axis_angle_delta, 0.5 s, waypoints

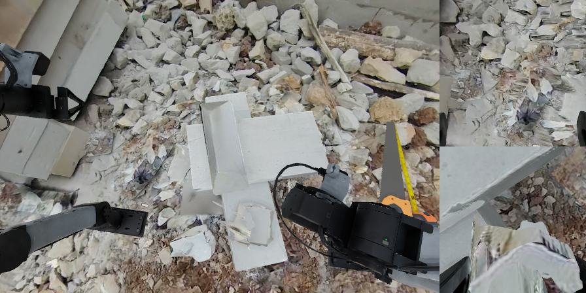R 128 -177 270, 36 6 -93, -27 -95 -17, 73. L 272 450 416, 48 2 -88, 0 -100 -2, 98. Camera 61 -2 822, 32 11 -94, 13 -99 -7

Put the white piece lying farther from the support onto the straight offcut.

right position: 3.8 11.5 9.4; rotation: 0.01 -0.15 0.99 39.7; gripper: 3.2
left position: 0.0 0.0 0.0
